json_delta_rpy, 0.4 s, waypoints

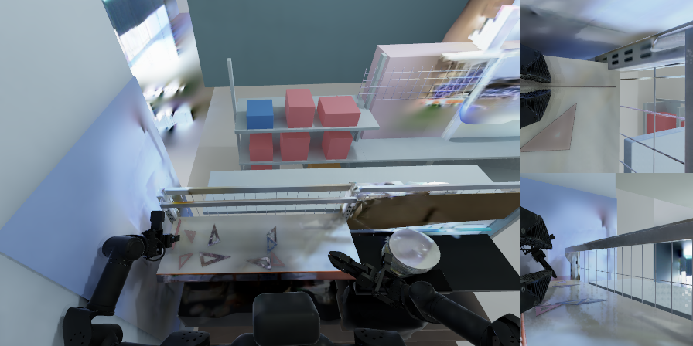R 363 -224 126, 57 82 -1, -1 0 -100, 26. L 514 473 25, 57 0 -82, 0 -100 0, 9. Camera -51 34 1037, 70 2 -72, 0 -100 -3

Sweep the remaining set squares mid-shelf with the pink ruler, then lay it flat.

{"right": {"position": {"x": 0.0, "y": 0.0, "z": -0.1}, "rotation": {"roll": -0.1, "pitch": 0.0, "yaw": 0.0}}, "left": {"position": {"x": -3.4, "y": -14.9, "z": -2.1}, "rotation": {"roll": -0.1, "pitch": 0.1, "yaw": -0.7}, "grip": 0.00}}
